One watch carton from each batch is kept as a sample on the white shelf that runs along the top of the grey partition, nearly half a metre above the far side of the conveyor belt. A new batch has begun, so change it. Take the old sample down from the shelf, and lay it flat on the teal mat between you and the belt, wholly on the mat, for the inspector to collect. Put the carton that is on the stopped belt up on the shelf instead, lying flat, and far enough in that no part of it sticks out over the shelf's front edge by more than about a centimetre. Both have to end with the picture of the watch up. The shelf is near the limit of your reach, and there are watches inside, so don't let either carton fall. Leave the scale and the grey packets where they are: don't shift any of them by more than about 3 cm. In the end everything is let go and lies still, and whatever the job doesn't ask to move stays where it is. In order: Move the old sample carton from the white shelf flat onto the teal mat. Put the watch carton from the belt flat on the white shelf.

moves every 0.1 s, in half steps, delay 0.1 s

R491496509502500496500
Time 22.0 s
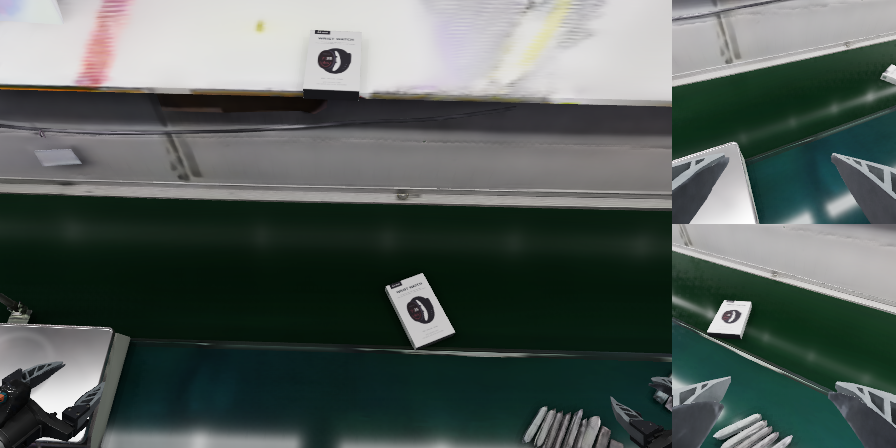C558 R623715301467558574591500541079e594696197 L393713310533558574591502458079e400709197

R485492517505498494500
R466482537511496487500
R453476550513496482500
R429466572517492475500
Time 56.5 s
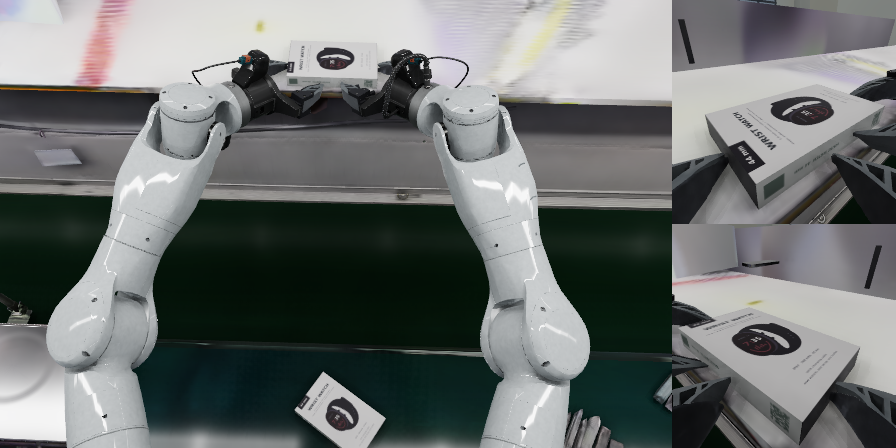C558 R511656426442529576580500560079e566664305 L487656428563528573575501434079e420665311

R524496483 L482498482
R527490469 L473494469
R527486455 L473486455
R526478435 L475478434
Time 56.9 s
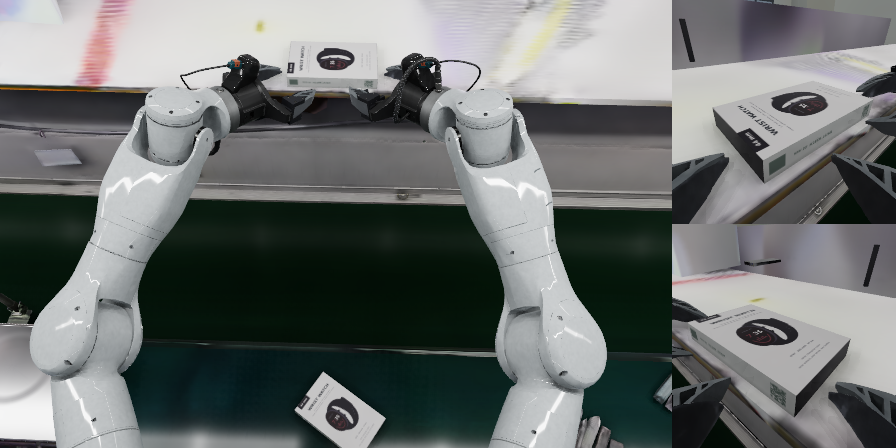C558 R515655422442530576579500561079e572665302 L483655423563529572575500434079e413667308

R524474420 L477472420
R523470413 L476470413
R523470413 L477468411
R517478433 L483476431
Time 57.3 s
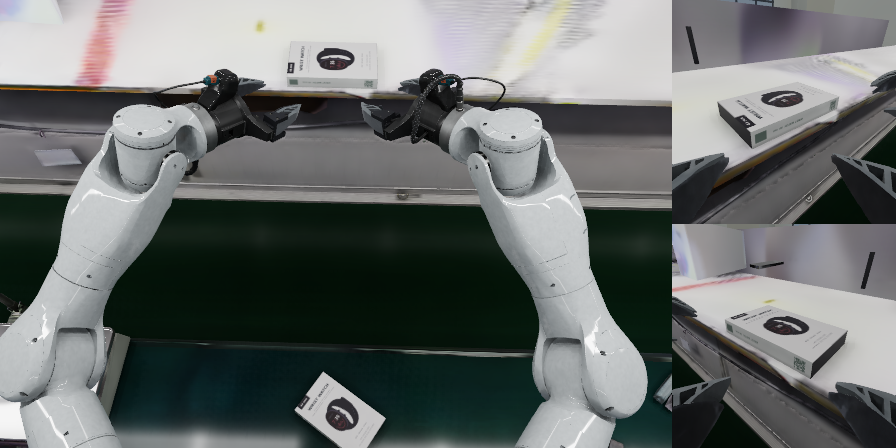C558 R521649404442530576579501561079e585669295 L476649405563529572575500434079e401671302

R513484451 L489482450
R507494477 L495494473
R504498493 L498498490e488490492
Le494490495
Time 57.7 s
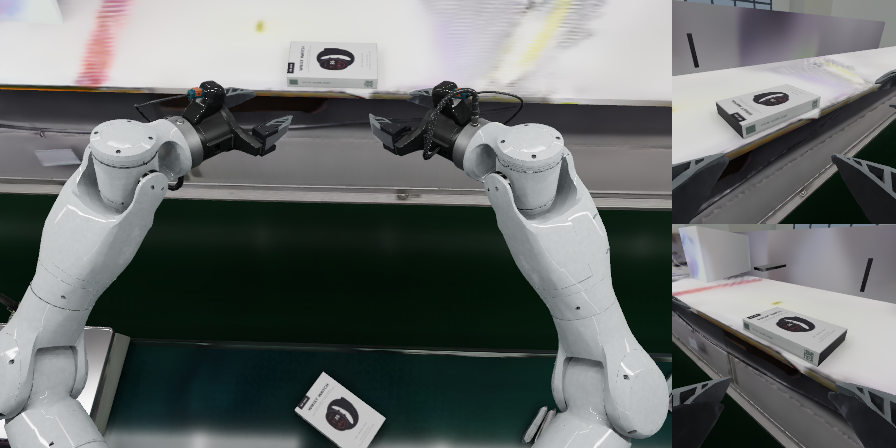C558 R522647398442530576579500561079e590671291 L475646399564529571574500433079e396672298

hold
hold
hold
hold
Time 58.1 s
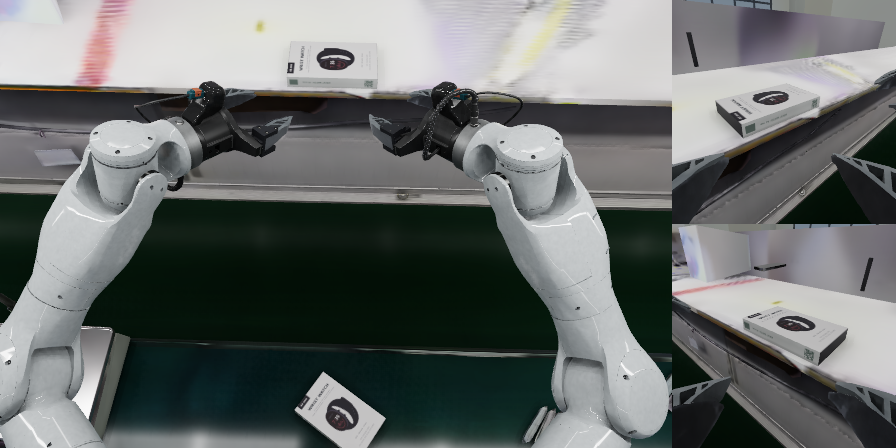C558 R522647397442530576579500561079e590671291 L475647399564529571574500433079e395671298

hold
hold
hold
hold
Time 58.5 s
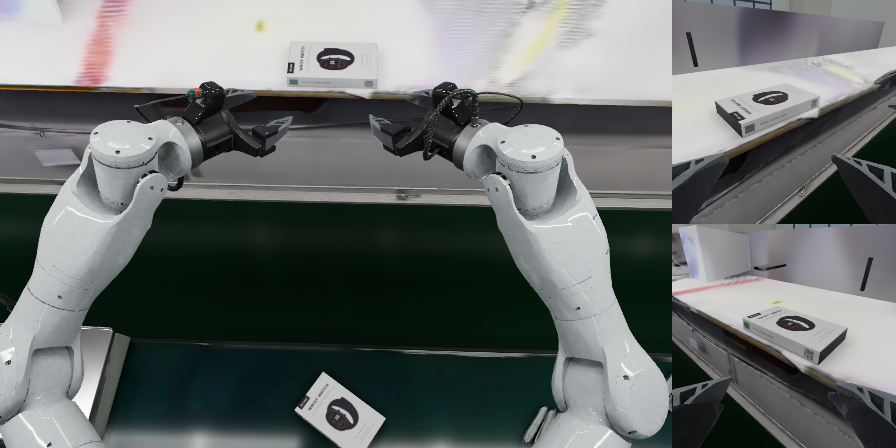C558 R522647397442530576579500561079e590671291 L475647399564529571574500433079e395671298

hold
hold
hold
hold
